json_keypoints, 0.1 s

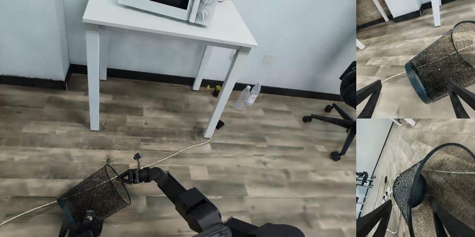R 580 23 229, 36 87 -34, 35 -47 -81, 58. L 438 235 287, 93 1 -38, -12 -94 -33, 99. Camera 7 260 1293, 56 -45 -70, -44 -88 21
{"right": {"points": [536.3, -80.6, 270.4, 565.9, 41.8, 261.0, 593.6, 5.1, 197.5]}, "left": {"points": [326.7, 233.7, 332.3, 430.5, 178.8, 267.8, 445.2, 290.7, 306.6]}}

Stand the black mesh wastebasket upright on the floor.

{"right": {"points": [538.7, -64.2, 269.2, 567.7, 56.8, 257.4, 592.5, 25.2, 200.4]}, "left": {"points": [326.6, 233.7, 332.3, 430.4, 178.9, 267.7, 445.2, 290.7, 306.6]}}
